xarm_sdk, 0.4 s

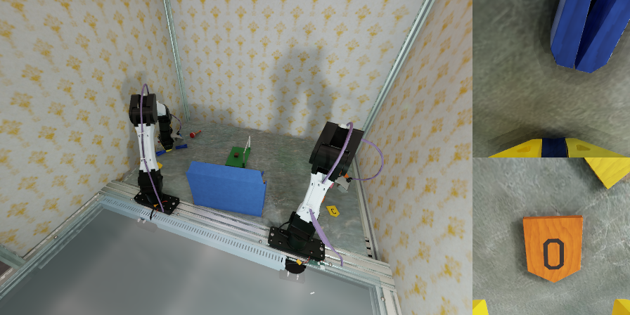R 268 -382 63, -2 1 -100, -96 29 2, 65. L 341 487 13, -11 8 -99, -57 -82 0, 10. Camera -395 -209 710, 73 25 -64, 32 -95 0
right.set_servo_cartesian([268.1, -381.7, 62.7, 179.0, 0.1, -106.9])
right.set_gripper_position(590)
left.set_servo_cartesian([340.6, 487.0, 12.7, -179.9, 7.8, -34.8])
left.set_gripper_position(96)

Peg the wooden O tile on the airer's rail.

right.set_servo_cartesian([265.3, -380.8, 32.5, 179.1, 0.5, -105.6])
right.set_gripper_position(592)
left.set_servo_cartesian([340.5, 486.9, 12.7, -180.0, 7.8, -34.8])
left.set_gripper_position(52)
